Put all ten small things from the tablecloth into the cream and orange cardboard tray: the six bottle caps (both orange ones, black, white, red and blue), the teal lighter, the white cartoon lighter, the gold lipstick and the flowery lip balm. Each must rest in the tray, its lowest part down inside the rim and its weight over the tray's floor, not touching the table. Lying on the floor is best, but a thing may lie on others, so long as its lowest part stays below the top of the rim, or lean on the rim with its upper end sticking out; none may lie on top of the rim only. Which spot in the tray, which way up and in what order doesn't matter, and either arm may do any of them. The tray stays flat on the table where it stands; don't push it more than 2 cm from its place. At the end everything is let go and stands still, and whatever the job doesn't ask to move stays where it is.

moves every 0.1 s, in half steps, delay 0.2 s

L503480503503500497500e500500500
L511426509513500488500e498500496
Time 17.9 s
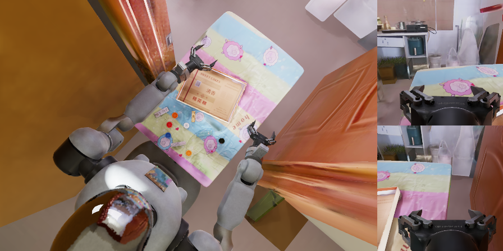C584 R597811280543558570585502447102e526765146 L534811373573528562565501424102e418770259

L517350517528498477500e499502492
L513280516539496467500e499502486
L502218501546496458500e499502483
L477172480556496450500e499502480
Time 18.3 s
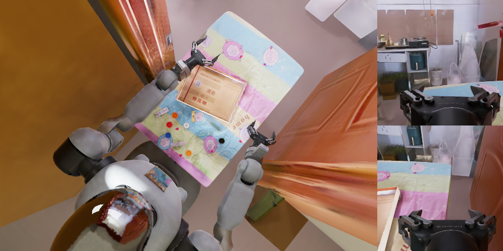C584 R597811280543558570585502447102e526765146 L536785375575506566566504425102e418770258

L477296480535498469500e500502487
L457290461536496468500e499502486
L420214424552494455500e496502480
L439282439538496464500e499502489
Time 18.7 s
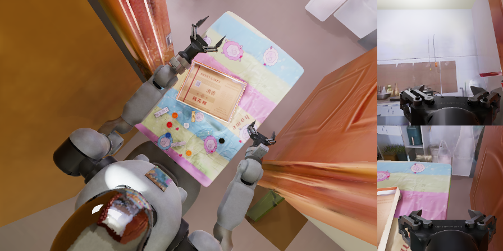C584 R597811280543558570585502447102e526765146 L531735371570467564569508429102e418771255

L420298421537496466500e500502487
L383258378551494456500e499502480
L411318407539496467500e501500490
L408352402535496472500e499500489
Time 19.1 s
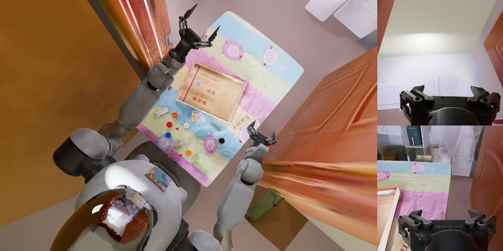C584 R597811280543558570585502447102e526765146 L513683352551428547575511434102e417771252

L380338370541496464500e497500482
L365332350545496463500e497500485
L397386380533496473500e498500487
L438438428519498484500e498500490
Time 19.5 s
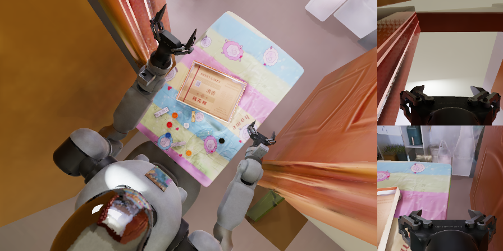C584 R597811280543558570585502447102e526765146 L491652328532409525579511439102e417771250

L475476471507500492500e500500494
L494496495
hold
hold
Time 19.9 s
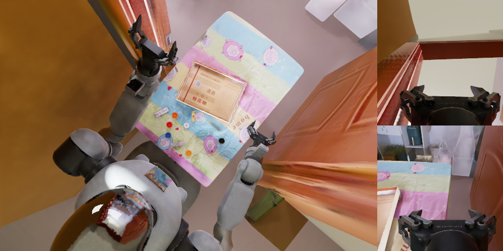C584 R597811280543558570585502447102e526765145 L483644319525405518580510441102e417771249

hold
R475504486495488503460
R451506474489474506460
R442506466486468504460
R442506466486468504476e568450442
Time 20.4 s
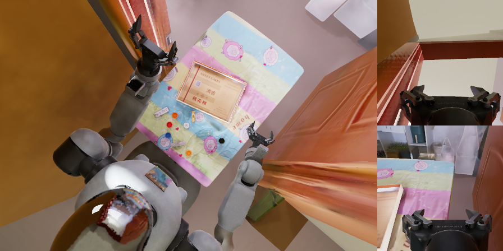C584 R592812277535561571589502454073e530762141 L483644319524405518580510441102e417771249

R438508468486470504488e574444448
R442508466484468500500
R438506468486468501500
R441506468486468501500
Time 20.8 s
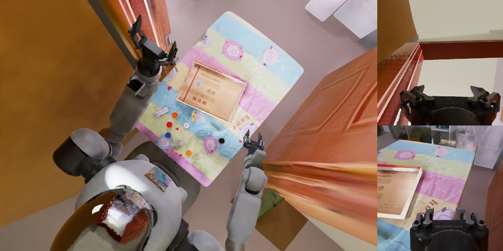C584 R579814270517569570597501475050e542753132 L483644319524405518580510441102e417771249

R441506468484468500500e569442481
R444506467484470500500e574438487
R445506466486468498500
R439506466486468498500
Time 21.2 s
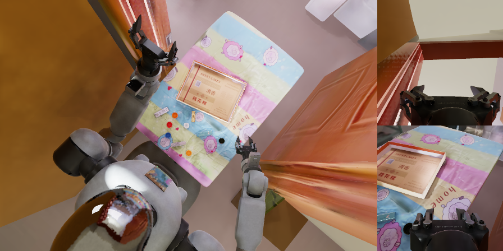C584 R567815264502576565600501497050e553743128 L483644319524405518580510441102e417771249

R445506469487472497500
R453504475489476498500e553452512
R463504479490480497500e551456515
R484500488495488496500
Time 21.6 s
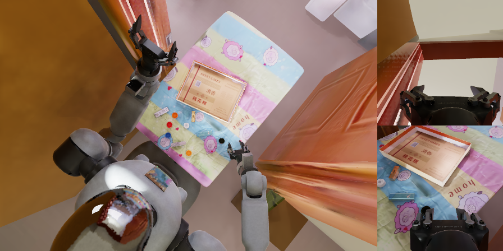C584 R556817257490582556599501517050e562734128 L483644319524405518580510441102e417771249

R484500491496490499500
R482502490496490499500
R482502490496490499500
R482502490496492499500
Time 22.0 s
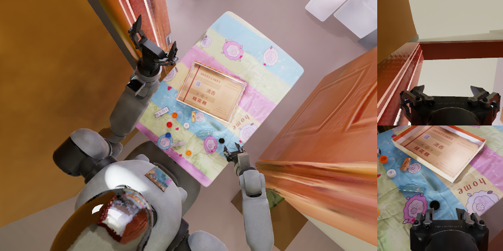C584 R552817255487584552597500525050e569729130 L483644319524405518580510441102e417771249

R487500491496492499500
R488500492497492497500
R487502491497494497500
R487502491497494500500
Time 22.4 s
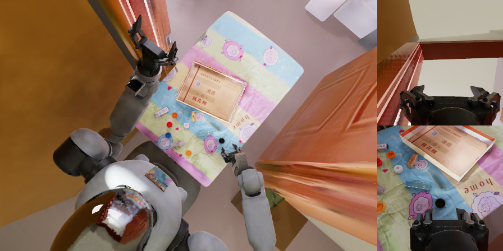C584 R549817254485586549595500530050e571726131 L483644319524405518580510441102e417771249

R493500496
hold
hold
hold
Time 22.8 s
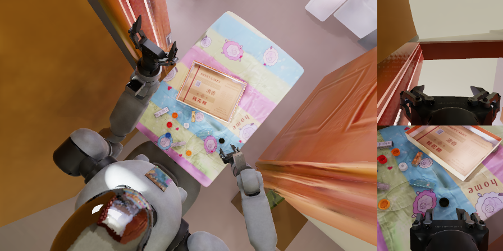C584 R547817253483586548595500533050e573726133 L483644319524405518580510441102e417771249

R497524513
R493546526
R487558531
R490558531
R493544523e507516538
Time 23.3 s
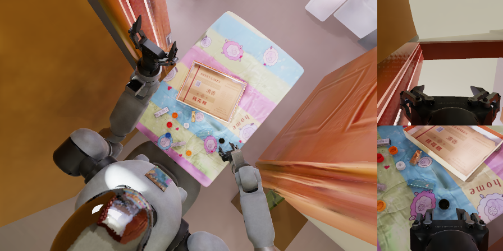C584 R546825257483586548594500533050e572730136 L483644319524405518580510441102e417771249

R496532517e514504530
R502516510500500497460
R499506504500500500460
R499500502500500500461
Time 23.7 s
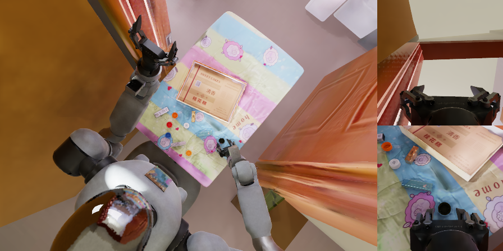C584 R545832260484586548594500533039e573733142 L483644319524405518580510441102e417771249

R500498500500500500472
R499498502500500500472
R499500502500500500472
R499454502
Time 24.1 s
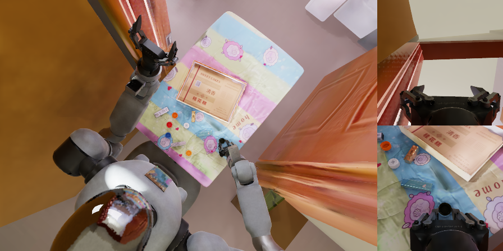C584 R545832260484586548594500533029e574732142 L483644319524405518580510441102e417771249

R500410500
R503426508
R505474504
R497502495
hold
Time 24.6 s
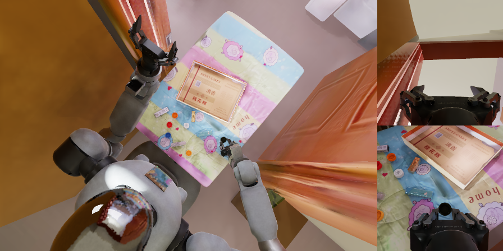C584 R545820261484586548594500533029e577726142 L483644319524405518580510441102e417771249

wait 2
R502492525
R503486552
R507486569
R508492567
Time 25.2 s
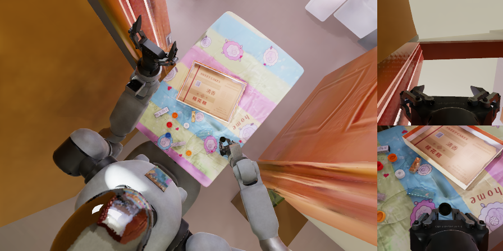C584 R545819265483586548595501532029e580725147 L483644319524405518580510441102e417771249

R506498566
R508498567
R506500566
R508502567
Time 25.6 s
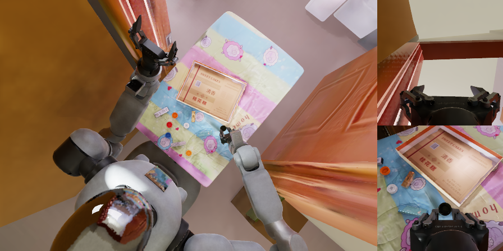C584 R545817280483586548594500533029e585723163 L483644319524405518580510441102e417771249

R506506566
R506506566e506488573
R505516565e503486576
R511526564
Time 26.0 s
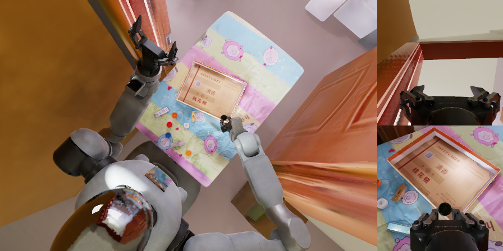C584 R545818291483586548595501533029e585723175 L483644319525405518580510441102e417771249

R508542549
R504554538
R503550521e494494547
R501542508e499484538
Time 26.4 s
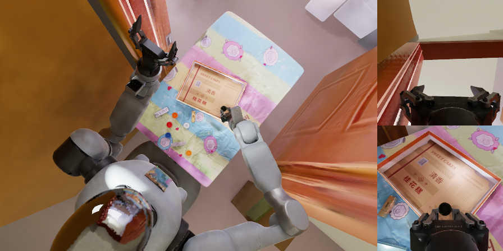C584 R547825303484586548594499533029e584723187 L483644319525405518580510441102e417771249

R507520504500500497514
R503506503500500500513
R500500503500500500511
hold
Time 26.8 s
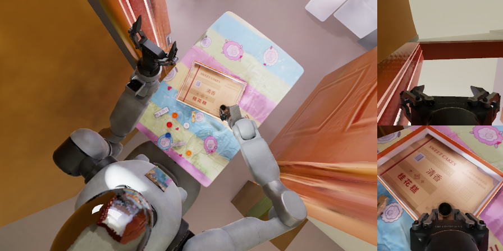C584 R547830303484586548595500533037e584722192 L483644319525405518580510441102e417771249

hold
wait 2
R490458494
R479414490
R456394486
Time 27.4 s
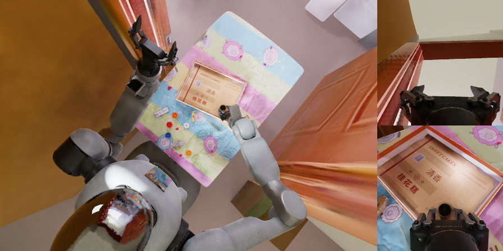C584 R547828302484587547595500532040e585720191 L483644319525405518580510441102e417771249

R440400478e523452483
R453444481e515464495
R484480494
R501502496
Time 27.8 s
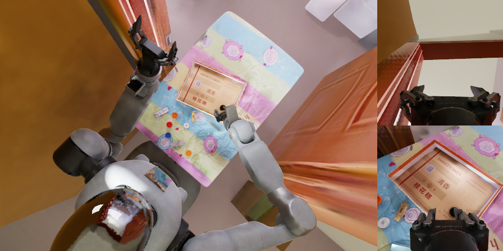C584 R538810300483586548595500533040e588715188 L483644319525405518580510441102e417771249

hold
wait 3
R496504499e498502499
R482508500504502501500e496512499
R460514500508506499500e490524499
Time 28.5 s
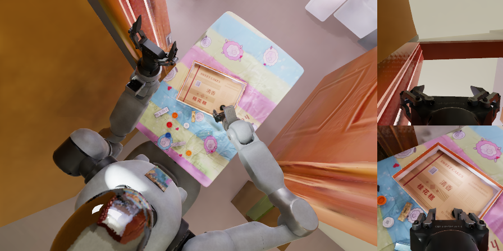C584 R538811299484586548595500532040e588714188 L483644319525405518580510441102e417771249

R437522493510510501500e486534501
R418524488510512503500e482542500
R415522477509516505500e477548499
R414518468509520505500e477550496
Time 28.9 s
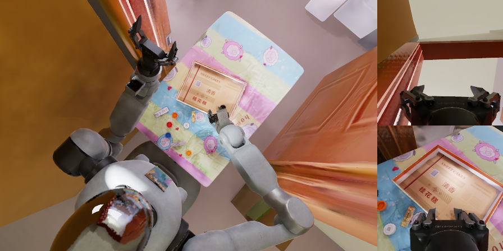C584 R530814299490583555597496524040e586720187 L483644319525405518580510441102e417771249

R419516459506522505500e474550493
R425514449502522507500e474548493
R438510447499522507500e475542492
R448508447498520506500e477536493
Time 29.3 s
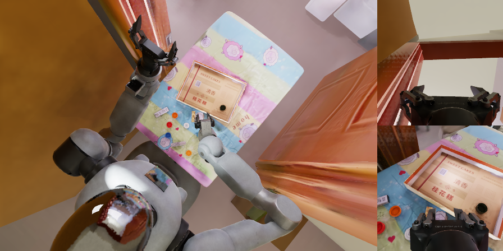C584 R517817292498580561600497507040e581729187 L483644319525405518580510441102e417771249

R460506458499516504500e481528497
R471504472497508503500e489518498
R484502488e494508500
R493498499
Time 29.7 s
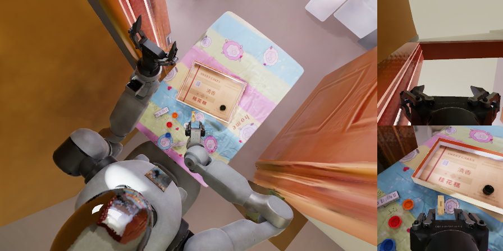C584 R510819283504580559600499495040e578735185 L483644319525405518580510441102e417771249

R497498503
hold
hold
hold
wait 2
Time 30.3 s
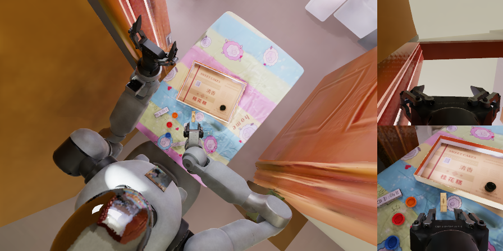C584 R509819283503581559600499495040e577736186 L483644319525405518580510441102e417771249

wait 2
R500520516
R501542530
R504552538
R506554536
R505542528
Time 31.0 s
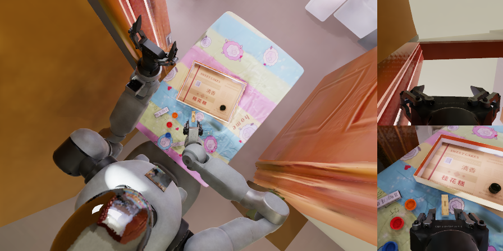C584 R508825288503581559600500495040e575738189 L483644319525405518580510441102e417771249

R504532517
R502518507500502500460
R500508500500500500460
R500502497500500500471
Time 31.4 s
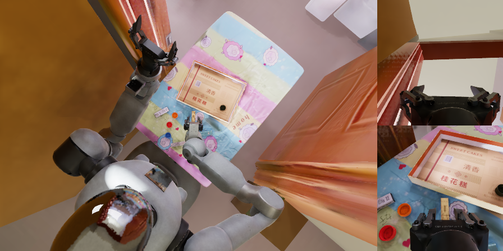C584 R509831292503581559600500495029e572740192 L483644319525405518580510441102e417771249

R501502498500500500483
R501502498500500500483
R501502498500500500483
R501456498
R501412498
R498424509
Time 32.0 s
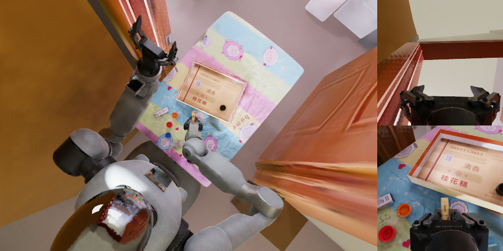C584 R509830291504581558600500494018e573739192 L483644319525405518580510441102e417771249

R496468507
hold
hold
hold
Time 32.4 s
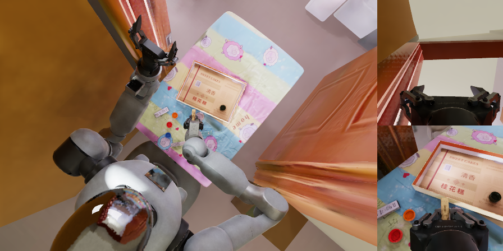C584 R509820292503581559600500495018e574737193 L483644319525405518580510441102e417771249

hold
R509482526500504500490
R520464554500510500490
R525460575503512500490
R522474572503510500490
R522492566501510498490
R525502566501512498490e484494549
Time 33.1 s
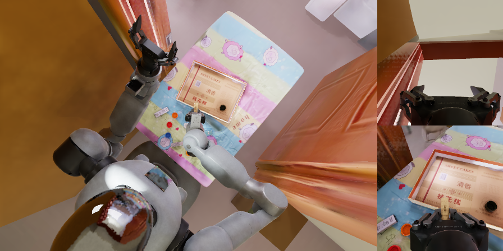C584 R512815303507581558599501488018e573736199 L483644319525405518580510441102e417771249

R523524556501512498490e481500544
R521540549501510498490
R512560529498508499490
R508566518498506499490
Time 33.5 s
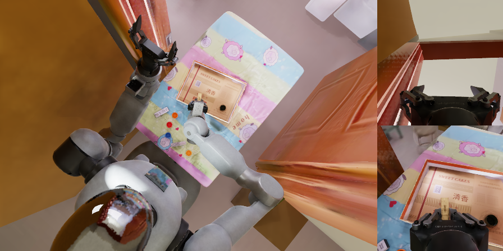C584 R516818314512580558598500480018e569737206 L483644319525405518580510441102e417771249

R502558507
R502544501
R500522500500500500514
R499508502500500500512
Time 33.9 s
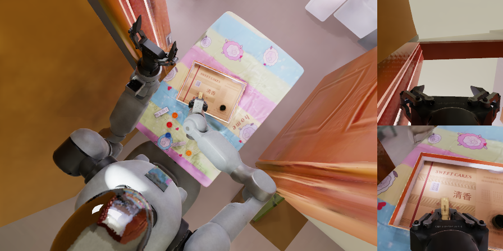C584 R518829317513581557597500478018e565740208 L483644319525405518580510441102e417771249

R497500503502500501510
hold
hold
hold
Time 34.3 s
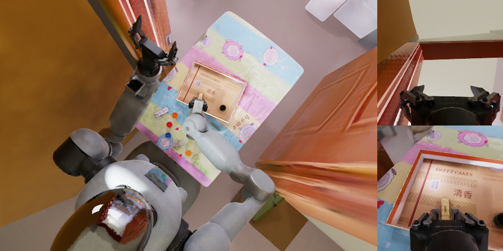C584 R517830317513581557597500478028e565740208 L483644319525405518580510441102e417771249

hold
R492458493
R483414486
R461392477503498500522
R448400466503498500522
R460446473500498503515e499506492
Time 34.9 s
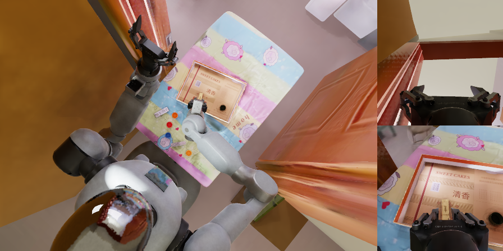C584 R515817314515580558597499477034e567739207 L483644319525405518580510441102e417771249

R482478493e498506493
hold
hold
hold
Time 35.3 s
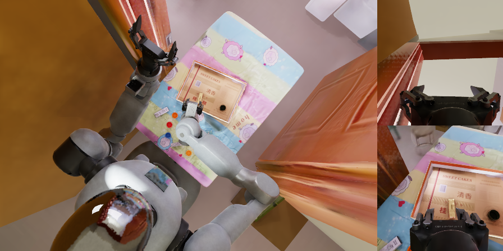C584 R510811310513581558597500478049e567738207 L483644319525405518580510441102e417771249

hold
R461508477493492502500e497496513
R386530418478476505500e489484541
R338544363465462504500e482474564
R372534376470466501500e484476555
R449512443489482498500e493486526
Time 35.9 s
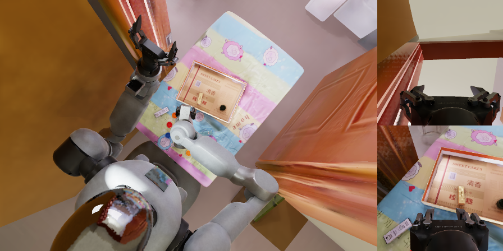C584 R491816294503589546600501491049e566736211 L483644319525405518580510441102e417771249

R494502489
hold
hold
hold
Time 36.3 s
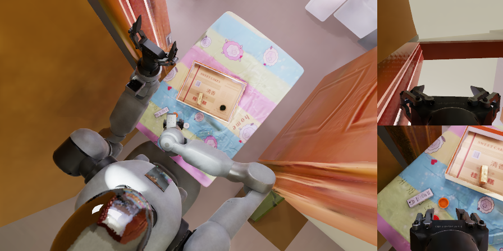C584 R485818287501591541600500498049e564735216 L483644319525405518580510441102e417771249

R499524510
R499546520
R502562523
R500562524
R503548518
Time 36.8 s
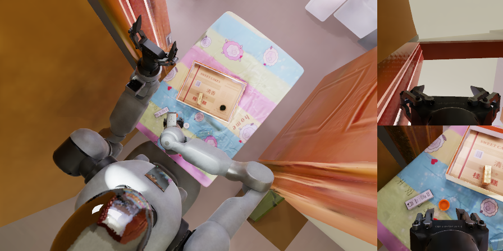C584 R484825291500591542600500499049e563736217 L483644319525405518580510441102e417771249

R502534513e482524493
R500516506500502500460e488520490
R497506500499502502460
R500500503500500500461
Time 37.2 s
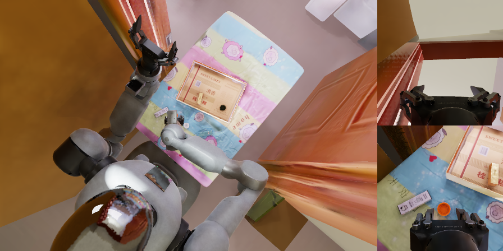C584 R485832293501591541600499499039e560739217 L483644319525405518580510441102e417771249

R500500503500500500472
R500500503500502500472
R500500503500502500472
R499454502
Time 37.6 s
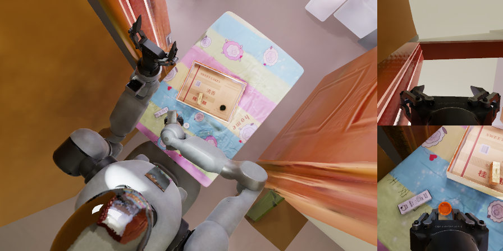C584 R485832293501591541600499499029e560739217 L483644319525405518580510441102e417771249

R498410499
R495428506
R498474506
hold
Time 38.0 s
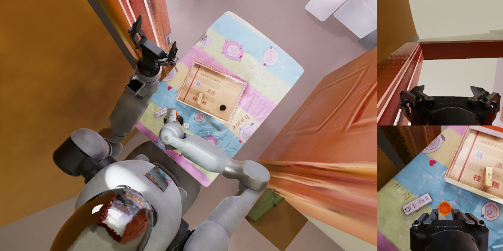C584 R484821294501591542600500498029e561737217 L483644319525405518580510441102e417771249

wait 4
R514494520
R529488540
R540484558
R540488558
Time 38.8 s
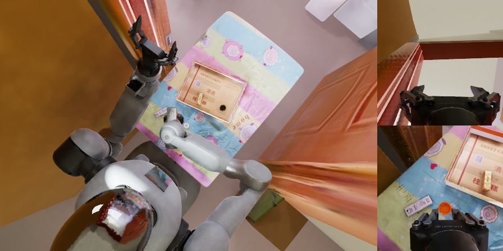C584 R487820297501591541600500499029e562735219 L483644319525405518580510441102e417771249

R538492557e510462525
R540494558e509458529
R543498558
R541504554
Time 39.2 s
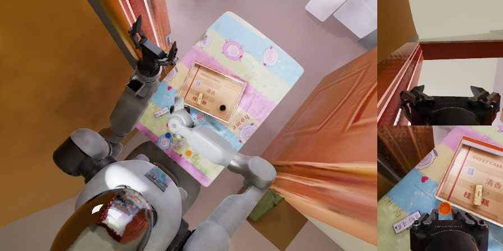C584 R494818308501591541600500498029e564730222 L483644319525405518580510441102e417771249

R537514553
R535522554e492474528
R527540539e488482526
R523552528
